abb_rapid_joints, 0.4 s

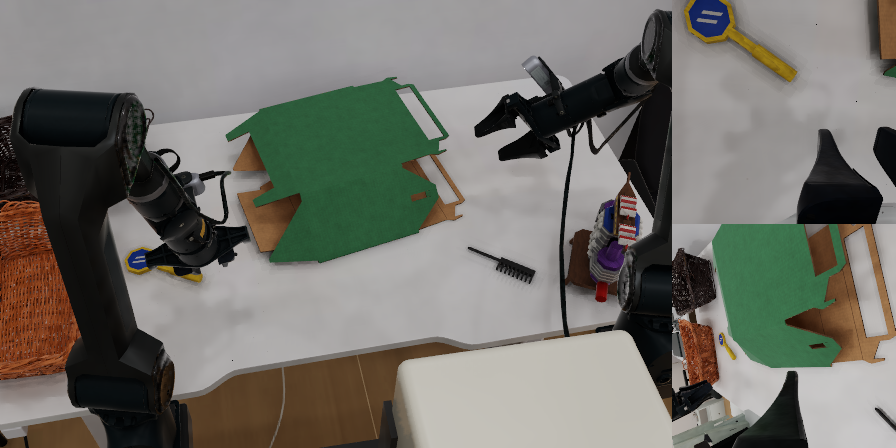R joints -19 127 -70 65 61 -58, 406 -262 154, 23 74 -63, -4 -64 -77, 69. L joints -16 100 -29 43 0 -67, 274 219 117, 32 -10 -94, 6 -99 13, 35. Camera -399 157 989, 63 -12 -77, -19 -98 0
T_ROB_R: MoveAbsJ [-18.7,126.6,-70.2,65.1,60.7,-57.8], vmax, fine, tool0;
T_ROB_R: g_MoveTo 68.9;
T_ROB_L: MoveAbsJ [-16.1,100.0,-28.8,43.4,-0.1,-67.0], vmax, fine, tool0;
T_ROB_L: g_MoveTo 35.0;

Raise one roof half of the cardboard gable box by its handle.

T_ROB_R: MoveAbsJ [-16.2,140.3,-79.3,75.6,65.8,-67.8], vmax, fine, tool0;
T_ROB_R: g_MoveTo 73.0;
T_ROB_L: MoveAbsJ [-13.8,94.9,-24.3,49.1,-6.0,-60.6], vmax, fine, tool0;
T_ROB_L: g_MoveTo 36.2;
